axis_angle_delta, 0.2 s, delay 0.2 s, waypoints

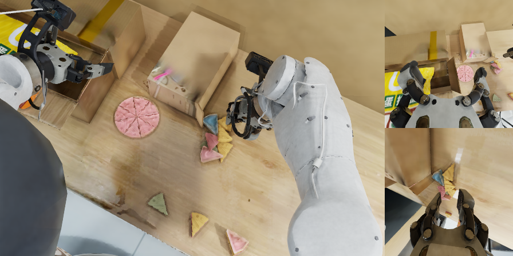R 525 -62 67, -4 34 -94, 21 -91 -35, 39. L 465 253 215, 82 -10 -56, -12 -99 0, 120. Camera 154 -152 965, 33 18 -93, 48 -88 0

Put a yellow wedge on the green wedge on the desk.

right position: -1.1 0.2 -1.2; rotation: 0.03 0.42 0.91 0.2; gripper: 3.9
